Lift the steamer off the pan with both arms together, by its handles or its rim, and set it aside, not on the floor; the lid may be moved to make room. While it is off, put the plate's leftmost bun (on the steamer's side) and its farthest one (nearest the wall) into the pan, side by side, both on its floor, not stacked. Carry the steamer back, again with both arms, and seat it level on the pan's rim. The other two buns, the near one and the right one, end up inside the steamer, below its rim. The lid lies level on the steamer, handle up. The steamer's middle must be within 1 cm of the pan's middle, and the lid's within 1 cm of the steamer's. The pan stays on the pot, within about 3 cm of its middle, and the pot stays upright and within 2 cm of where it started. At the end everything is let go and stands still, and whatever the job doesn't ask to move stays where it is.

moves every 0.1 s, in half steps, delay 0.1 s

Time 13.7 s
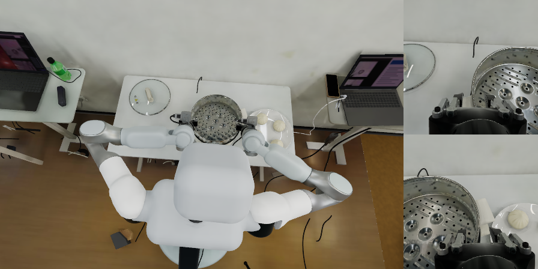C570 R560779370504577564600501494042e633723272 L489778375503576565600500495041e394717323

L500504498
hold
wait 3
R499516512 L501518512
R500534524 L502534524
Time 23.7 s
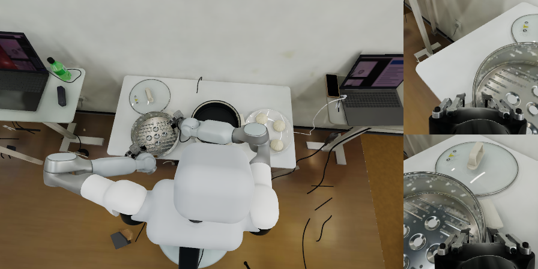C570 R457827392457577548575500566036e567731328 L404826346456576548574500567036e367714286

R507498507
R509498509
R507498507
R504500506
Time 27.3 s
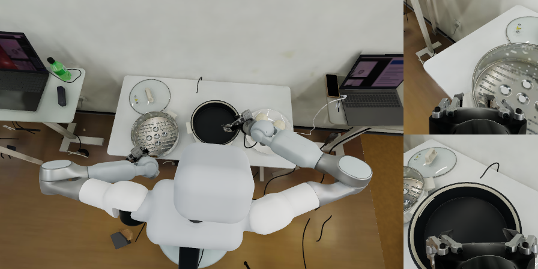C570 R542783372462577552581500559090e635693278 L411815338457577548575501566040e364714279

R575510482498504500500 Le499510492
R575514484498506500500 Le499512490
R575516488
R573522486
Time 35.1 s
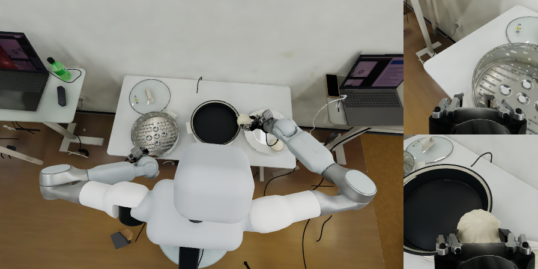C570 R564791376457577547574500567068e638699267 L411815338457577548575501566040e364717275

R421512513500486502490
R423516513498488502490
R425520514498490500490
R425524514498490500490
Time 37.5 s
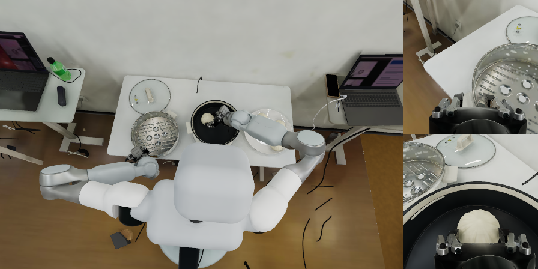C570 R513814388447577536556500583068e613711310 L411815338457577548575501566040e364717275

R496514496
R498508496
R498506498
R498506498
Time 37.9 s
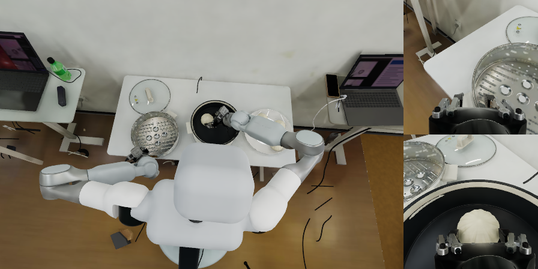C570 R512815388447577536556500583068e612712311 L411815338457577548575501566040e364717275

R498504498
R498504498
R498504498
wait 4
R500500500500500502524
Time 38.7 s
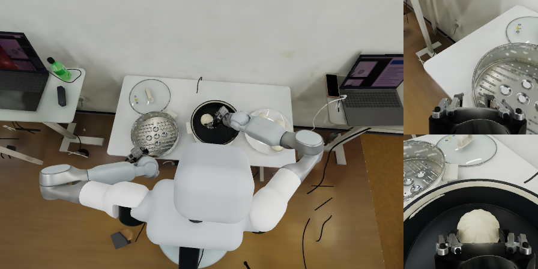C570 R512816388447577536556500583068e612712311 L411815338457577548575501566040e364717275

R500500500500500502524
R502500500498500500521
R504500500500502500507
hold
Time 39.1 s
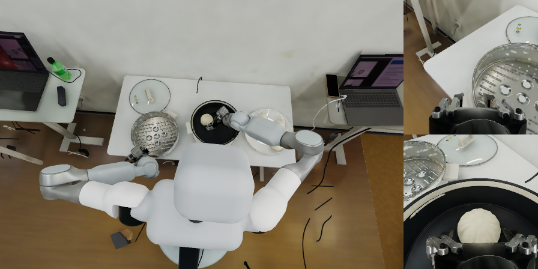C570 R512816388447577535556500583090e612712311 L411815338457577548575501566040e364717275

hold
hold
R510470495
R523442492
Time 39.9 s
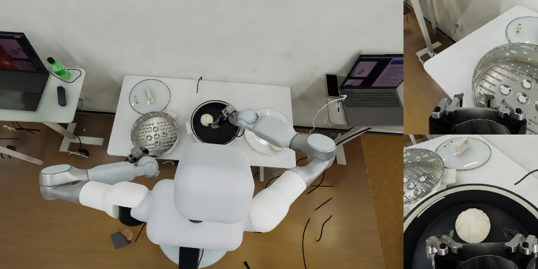C570 R521804386447577537558501581090e620705304 L411815338457577548575501566040e364717275

R573464508502510500500
R573468506500510498500
R575472506500510498500
R575474506502508500500
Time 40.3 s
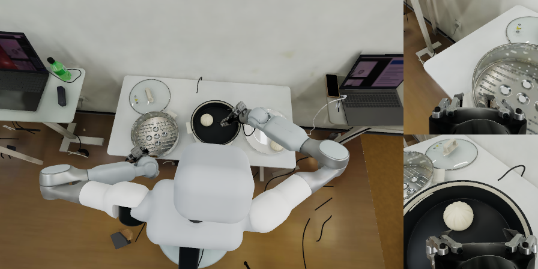C570 R532798387450577539562501578090e626702296 L411815338457577548575501566040e364717275

R579482503502510500500
R579484505502512500500
R579490503502510498500
R579494503500510498500
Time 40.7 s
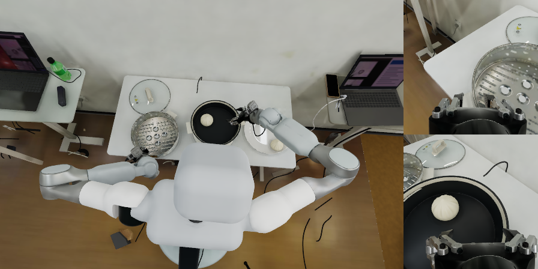C570 R548794387452577543567501574090e631699287 L411815338457577548575501566040e364717275

R581500505500512500500
R581506507502512500500
R581514503500512498500
R578520501500512498500
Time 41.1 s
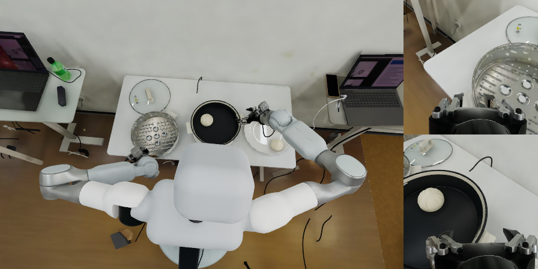C570 R562794388455576546572501569090e634699280 L411815338457577548575501566040e364717275

R576526502500510498500
R576530500500510498500
R574534502500510500500
R572536500498510500500
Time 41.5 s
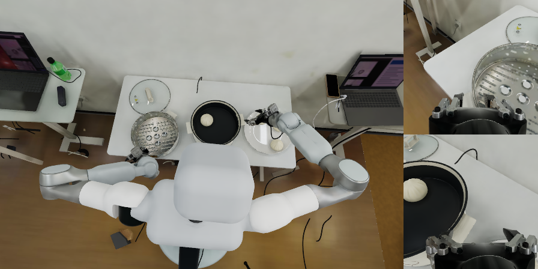C570 R576798389458576549576500565090e636699276 L411815338457577548575501566040e364717275

R574540498498510498500
R570540500500508498500
R570544498500508498500
R568544498498508498500e501522494
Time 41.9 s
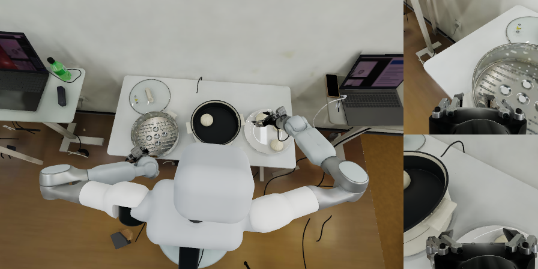C570 R589805389461576552580500560090e636701275 L411815338457577548575501566040e364717275

R566544496498508498500e499524494
R566544498500510500500
R544532496498506500500
R536528499498504498500
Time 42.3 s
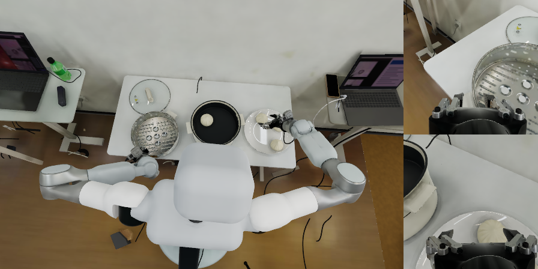C570 R601812389464576553583500556090e636704274 L411815338457577548575501566040e364717275

R530526503500504498500
R532530501
R520520500500504500500
R512520505
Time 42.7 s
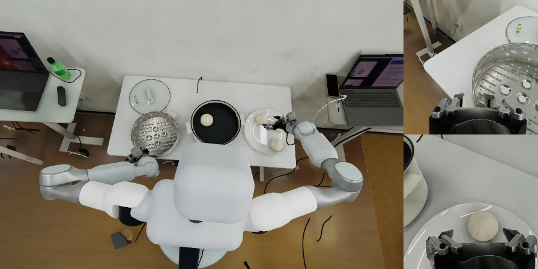C570 R607817389465577554584500554090e635706275 L411815338457577548575501566040e364717275

R507522507
R505522508
R503518506498502500500
R503518506
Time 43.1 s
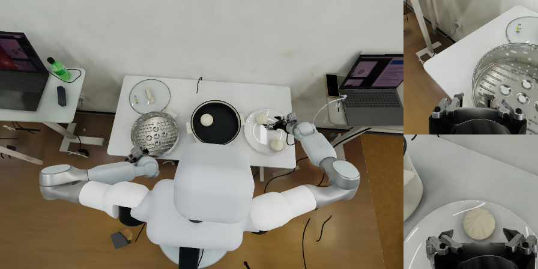C570 R609820391466576555585500553090e635707277 L411815338457577548575501566040e364717275

R503518506
R503516506
R502514504
R500508502
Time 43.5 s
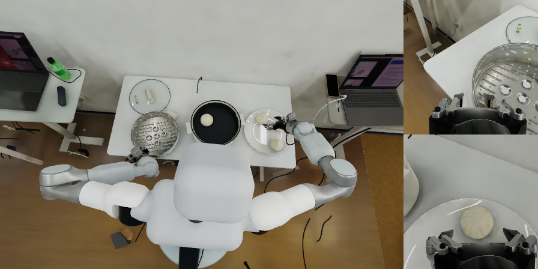C570 R610823392466577555585501552090e634709279 L411815338457577548575501566040e364717275

R498504500
hold
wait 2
R489520515
R480536528
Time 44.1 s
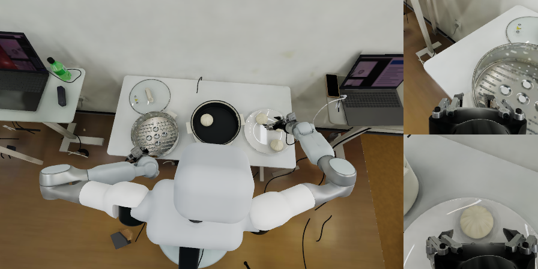C570 R610824392466577555585501552090e633710281 L411815338457577548575501566040e364717275

R473550534
R471552537
R473550534
R473546532
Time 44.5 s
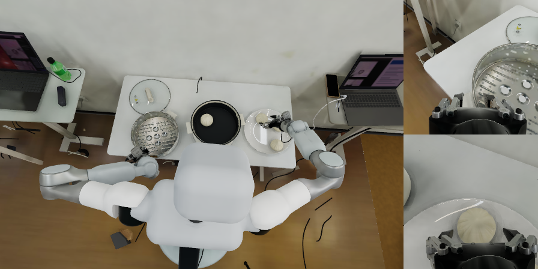C570 R606832399467577555586500552090e628715288 L411815338457577548575501566040e364717275

R484528519500500500460
R491510507500500500460
R498500502500500500460
R502500500500500500460
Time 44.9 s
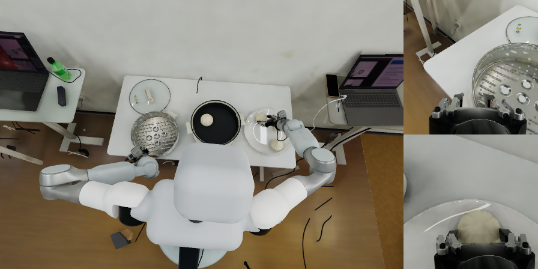C570 R603837402466577555585501552069e625719293 L411815338457577548575501566040e364717275

R502500502500500500460
R502500502500500500460
R503476494
R507450487
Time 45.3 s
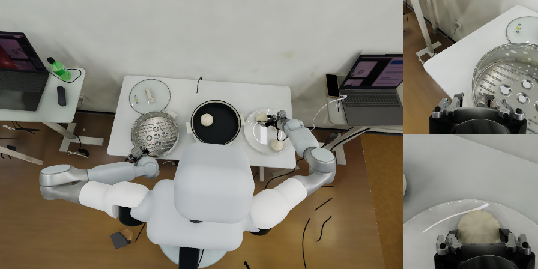C570 R603837401466577554585501552069e625718292 L411815338457577548575501566040e364717275

R517418483e539460444
R524400480e542456432
R519430490
R514468501
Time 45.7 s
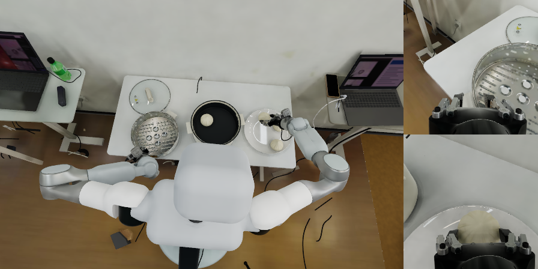C570 R605824398466577554585501552069e631712285 L411815338457577548575501566040e364717275

R504494500
R502496500
R502496500
R502496500
hold
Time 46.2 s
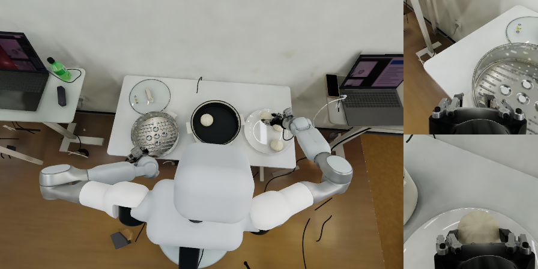C570 R606822398466577554585501552069e632711283 L411815338457577548575501566040e364717275

hold
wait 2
R479480494500496500490
R459460487500492500490
R436434483502490500490
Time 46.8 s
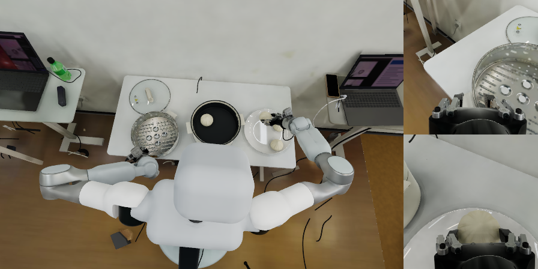C570 R603819396465577553584501554069e633710281 L411815338457577548575501566040e364717275

R426422480502488500490
R420418481502486502490
R426424482502488502490
R434436484502490500490
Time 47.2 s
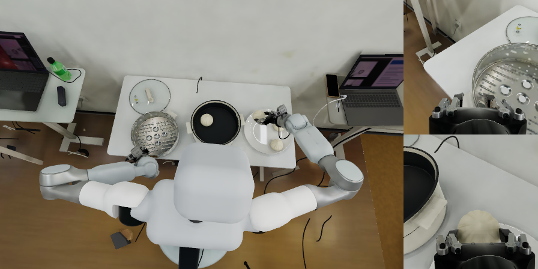C570 R590808392462577550580501560069e635705277 L411815338457577548575501566040e364717275

R438444483502490500490e506496481
R441454485502490502490e505500486
R438462483502492502490
R438474477500490500490
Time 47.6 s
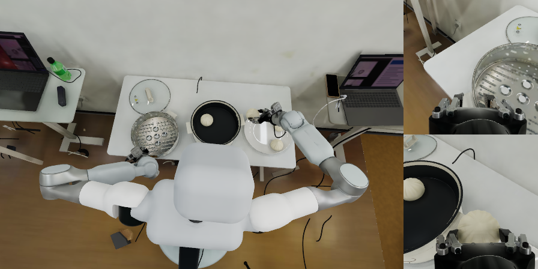C570 R577796388458577548576500566069e636703274 L411815338457577548575501566040e364717275

R434470482500488502490
R434480482500488500490
R428488482502486500490
R426500480502486502490
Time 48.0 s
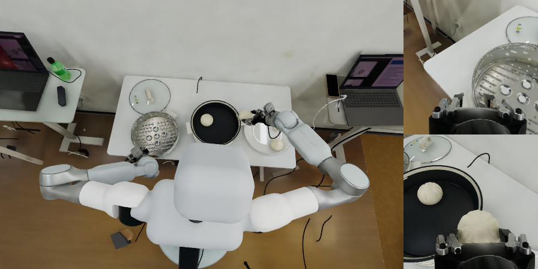C570 R565792384455577545571500571069e636703274 L411815338457577548575501566040e364717275

R428510480500488502490
R430522478498488500490
R428530476498488500490
R432536476500488500490
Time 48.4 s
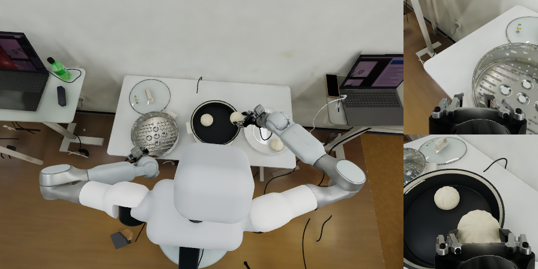C570 R552793381451577542565500576069e635704278 L411815338457577548575501566040e364717275

R432540476500488500490
R436544475498490500490
R436546477498490502490
R458530483498494502490
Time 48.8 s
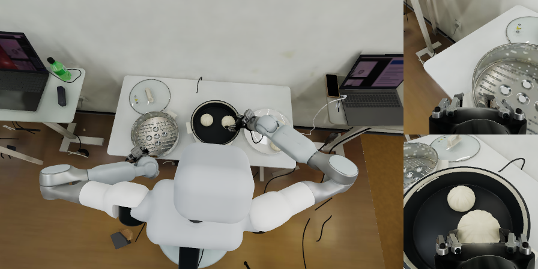C570 R542799378449577539560499580069e632706283 L411815338457577548575501566040e364717275

R471534486498494500490
R475538492
R475542490498496500490
R483526491e490500519
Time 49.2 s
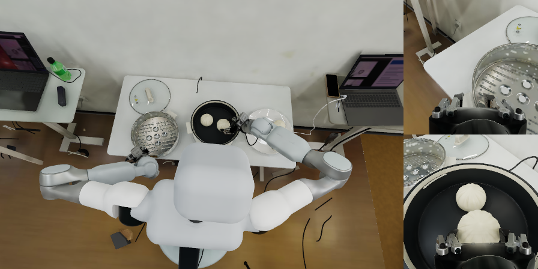C570 R535807375447576537557500582069e630709287 L411815338457577548575501566040e364717275

R490524495e491498517
R494522501
R494522501
R496522498
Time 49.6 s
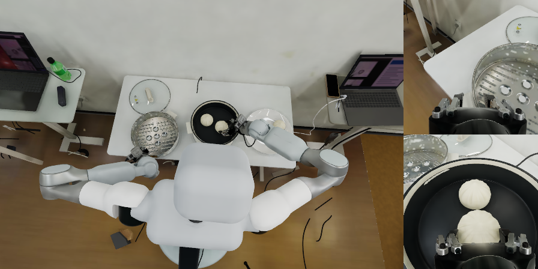C570 R533811375447577536556500583069e629710290 L411815338457577548575501566040e364717275

R496520496
R496520498
R496520498
R496518498
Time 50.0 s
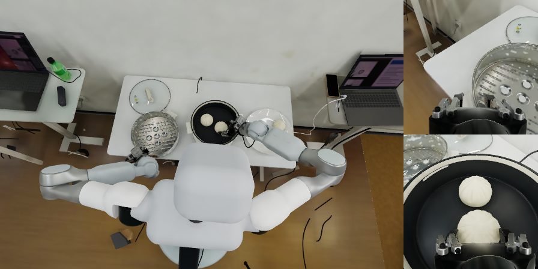C570 R533814374447577536556500583069e628711291 L411815338457577548575501566040e364717275

R498512498
R498506498
R498504498
R498504498
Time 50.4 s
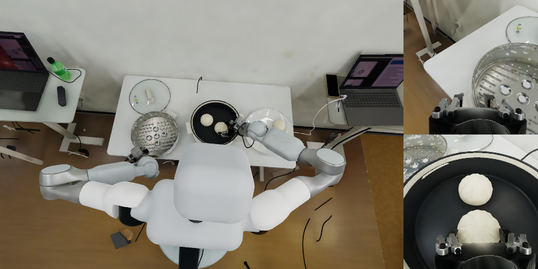C570 R532815374447577536556500583069e627712291 L411815338457577548575501566040e364717275

R498504498
R498504498
R498504498
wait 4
R500500500500498500523
R500500500500498500523
R500500500500500500520
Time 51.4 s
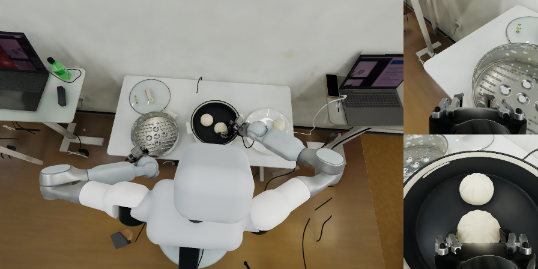C570 R532816374446577535556501583077e627712291 L411815338457577548575501566040e364717275

R500498502500500500507
hold
hold
hold
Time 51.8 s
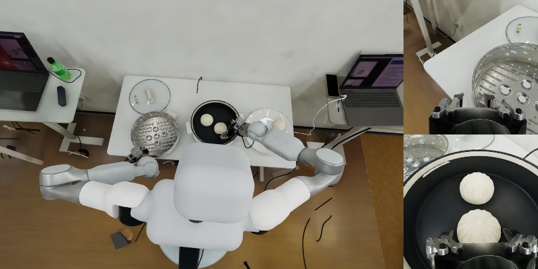C570 R532816374446577535556501583090e627712291 L411815338457577548575501566040e364717275

R498470500
R498442496
R472432504502504502500
R455444512502508500500
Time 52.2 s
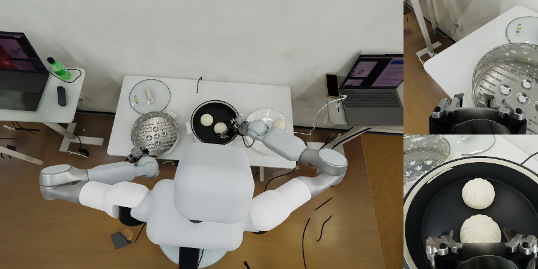C570 R531810374447577535556501583090e628710291 L411815338457577548575501566040e364717275

R435460512
R427468512502502502500
R427474514
R425478510500502502500
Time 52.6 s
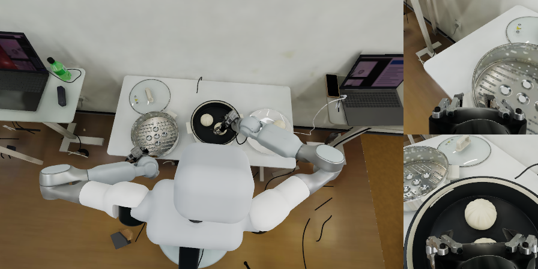C570 R521802377449577538560500580090e625710296 L411815338457577548575501566040e364717275

R425480510500504500500
R424482508e458492554
R420482509500502502500e455486556
R427482516502504500500
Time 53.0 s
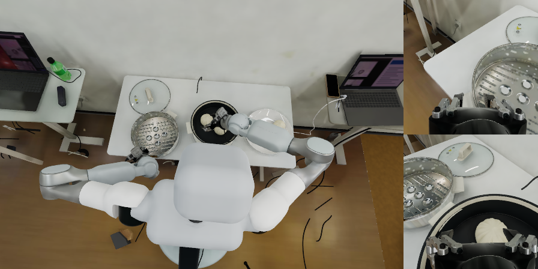C570 R507799379450577540563501577090e618711305 L411815338457577548575501566040e364717275

R425486514502504500460
R425488512500504500460
R425496510500504502461e442490551
R423500513500506502480e436486554
